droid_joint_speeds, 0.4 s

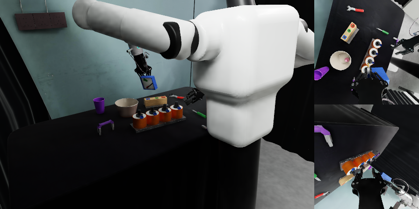R joints 10 70 -42 -127 -75 -21 13, 324 -69 142, 40 72 -57, -32 69 64, 37. L joints -109 23 108 -76 -65 63 -50, 475 69 228, -5 -27 -96, -90 -40 16, 10. Camera -438 532 525, 80 -46 -39, -50 -87 -1

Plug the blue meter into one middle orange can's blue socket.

[0.05, -0.22, -0.18, -0.14, -0.81, 0.18, 0.25, 0.47, -0.14, -0.05, 0.23, 0.00, -0.26, -0.12, 0.09, 1.00]
